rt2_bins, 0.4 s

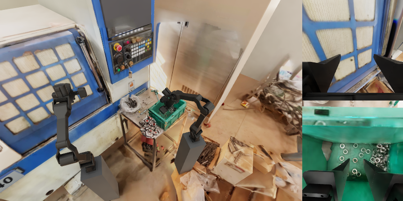R 288 -253 90, 30 17 -94, 51 -86 0, 33. L 357 398 414, 95 -1 -32, -1 -100 1, 86. Camera -464 99 1047, 67 -19 -72, -28 -96 0

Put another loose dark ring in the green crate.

0 178 147 193 130 125 125 155 128 128 128 128 128 128 1
